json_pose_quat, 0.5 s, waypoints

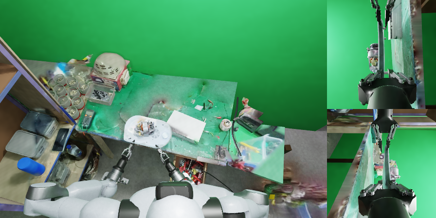R 386 48 101, 85 53 1, -2 2 100, 14. L 419 185 100, 89 -45 1, 1 0 -100, 19. Camera 3 36 1282, 48 -3 -88, -3 -100 1
{"right": {"position": [0.386, 0.048, 0.101], "rotation": [0.352, 0.332, 0.620, 0.618], "gripper": 0.014}, "left": {"position": [0.419, 0.185, 0.100], "rotation": [0.371, -0.369, 0.600, -0.605], "gripper": 0.019}}

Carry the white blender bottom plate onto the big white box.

{"right": {"position": [0.413, -0.123, 0.098], "rotation": [0.398, 0.378, 0.590, 0.592], "gripper": 0.000}, "left": {"position": [0.467, 0.008, 0.101], "rotation": [0.332, -0.325, 0.619, -0.634], "gripper": 0.000}}
